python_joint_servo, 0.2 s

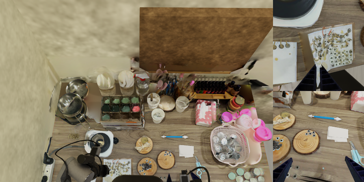R joints 49 -21 13 -142 -6 31 -88, 236 -229 107, 79 10 -60, 16 -99 4, 103. L joints -1 26 -13 -134 32 101 61, 248 153 80, 19 -25 -95, -9 -97 23, 9. Camera 67 -28 1336, 45 2 -89, 2 -100 -1
right.servo_j([0.849, -0.374, 0.228, -2.480, -0.108, 0.534, -1.545])
right.gripper.move(0.103)
left.servo_j([-0.017, 0.452, -0.229, -2.337, 0.565, 1.764, 1.064])
left.gripper.move(0.009)

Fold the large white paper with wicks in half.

left.servo_j([-0.104, 0.368, -0.329, -2.353, 0.500, 1.828, 0.960])
left.gripper.move(0.000)
